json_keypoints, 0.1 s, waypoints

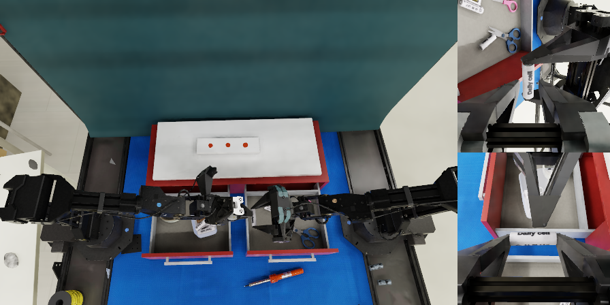R -3 -46 208, 0 82 -58, 100 1 1, 48. L 5 -21 217, 2 -85 -52, 2 -52 85, 19. Camera -158 30 1012, 41 0 -91, -2 -100 0
{"right": {"points": [-2.9, -143.5, 277.2, -37.0, -46.0, 207.4, 30.8, -45.3, 208.3]}, "left": {"points": [2.8, 81.7, 279.3, 5.7, -31.1, 233.8, 4.8, -10.6, 200.1]}}

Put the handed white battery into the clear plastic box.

{"right": {"points": [-1.9, -144.9, 279.4, -32.7, -46.6, 210.5, 29.0, -46.7, 210.4]}, "left": {"points": [-0.1, 81.0, 279.5, 1.9, -31.2, 232.8, 1.8, -11.1, 200.3]}}
